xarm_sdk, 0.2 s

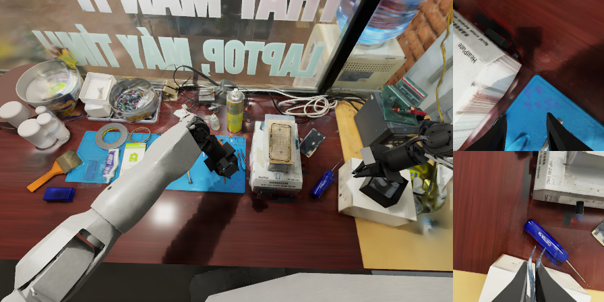R 331 -374 216, 9 47 -88, 99 -16 2, 7. L 457 -36 106, -39 -43 -81, -41 87 -27, 36. Base. Head -12 62. Camera 170 47 818, 46 -10 -88, -21 -98 0
right.set_servo_cartesian([330.6, -374.1, 216.0, 178.7, -28.4, 81.3])
right.set_gripper_position(68)
left.set_servo_cartesian([457.4, -35.9, 106.3, -161.7, -31.2, -164.7])
left.set_gripper_position(343)
base.move(0.0, 0.0, 0.0)
head.move(-12.3, 62.0)

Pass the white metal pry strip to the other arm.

right.set_servo_cartesian([321.8, -403.5, 212.6, 179.5, -20.3, 82.5])
right.set_gripper_position(0)
left.set_servo_cartesian([466.1, -32.1, 95.4, -164.5, -24.9, -168.7])
left.set_gripper_position(392)
